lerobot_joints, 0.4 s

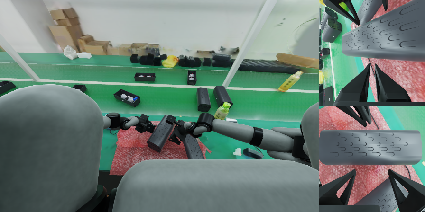R joints -24 48 -60 -121 31 47 -3, 395 -27 78, 25 46 -85, 88 -48 0, 84. L joints -30 56 -59 -96 -25 -21 -24, 448 101 77, 22 -65 -73, -73 39 -57, 13. Torso joints 680. Base. Camera 64 61 648, 70 -1 -71, 0 -100 1
{"right_j1.pos": -23.8, "right_j2.pos": 48.4, "right_j3.pos": -60.1, "right_j4.pos": -120.9, "right_j5.pos": 30.7, "right_j6.pos": 47.4, "right_j7.pos": -3.4, "right_grip.pos": 94, "left_j1.pos": -29.6, "left_j2.pos": 55.8, "left_j3.pos": -58.8, "left_j4.pos": -95.9, "left_j5.pos": -24.7, "left_j6.pos": -21.0, "left_j7.pos": -24.5, "left_grip.pos": 14, "t1.pos": 680.0, "forward.pos": 0.0, "left.pos": 0.0, "turn_left.pos": 0.0}

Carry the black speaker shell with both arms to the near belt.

{"right_j1.pos": -22.5, "right_j2.pos": 45.5, "right_j3.pos": -60.4, "right_j4.pos": -117.4, "right_j5.pos": 28.6, "right_j6.pos": 46.5, "right_j7.pos": -3.3, "right_grip.pos": 94, "left_j1.pos": -27.9, "left_j2.pos": 53.6, "left_j3.pos": -58.1, "left_j4.pos": -93.4, "left_j5.pos": -27.1, "left_j6.pos": -22.2, "left_j7.pos": -23.1, "left_grip.pos": 15, "t1.pos": 680.0, "forward.pos": 0.0, "left.pos": 0.0, "turn_left.pos": 0.0}
